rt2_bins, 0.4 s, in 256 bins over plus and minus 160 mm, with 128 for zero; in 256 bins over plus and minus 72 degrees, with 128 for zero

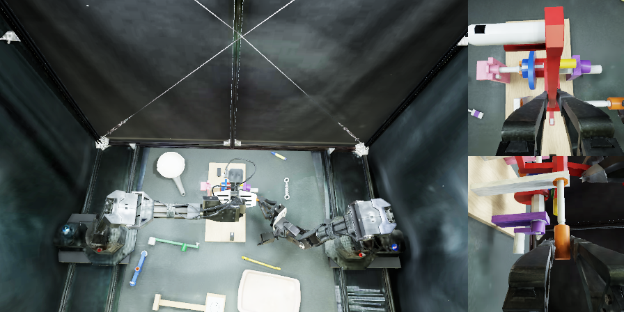R 134 -110 133, 69 71 -12, 16 1 99, 16. L 150 -7 168, 60 0 -80, 0 -100 0, 8. Camera -218 11 1249, 43 -1 -90, 2 -100 2

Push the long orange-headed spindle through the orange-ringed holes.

0 128 140 128 128 128 128 255 128 128 128 128 128 128 255
